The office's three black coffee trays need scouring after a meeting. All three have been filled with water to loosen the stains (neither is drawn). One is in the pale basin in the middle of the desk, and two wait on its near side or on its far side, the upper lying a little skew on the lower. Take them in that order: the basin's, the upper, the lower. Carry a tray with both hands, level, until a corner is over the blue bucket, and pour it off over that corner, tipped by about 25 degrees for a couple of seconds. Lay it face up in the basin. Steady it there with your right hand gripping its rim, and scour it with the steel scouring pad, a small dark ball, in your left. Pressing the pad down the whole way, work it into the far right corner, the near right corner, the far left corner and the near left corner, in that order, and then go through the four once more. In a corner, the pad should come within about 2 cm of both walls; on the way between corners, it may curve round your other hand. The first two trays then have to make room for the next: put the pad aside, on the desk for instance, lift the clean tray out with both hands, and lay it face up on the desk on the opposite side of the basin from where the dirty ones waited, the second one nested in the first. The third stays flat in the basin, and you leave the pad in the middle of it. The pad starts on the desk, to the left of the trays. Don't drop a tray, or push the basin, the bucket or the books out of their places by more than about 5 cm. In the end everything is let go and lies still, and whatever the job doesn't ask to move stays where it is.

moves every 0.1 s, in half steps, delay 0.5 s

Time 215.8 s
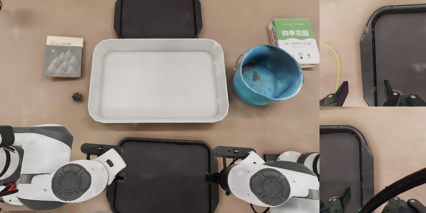C574 R559700238500600500600500497065e641549236 L460697239498600499600502495065e380548242

R485496486 L495506502
R488498492 L496502504
R495500497 L498500504
L500498504
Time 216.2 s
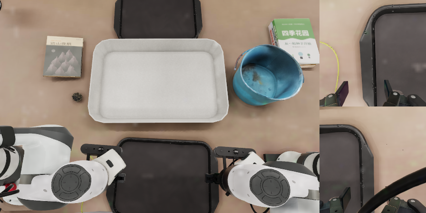C574 R559700238500600500600500497065e640549236 L460698239499600499600501496065e381548242

L501496503
L501496503
L501496503
R501498503 L501496503
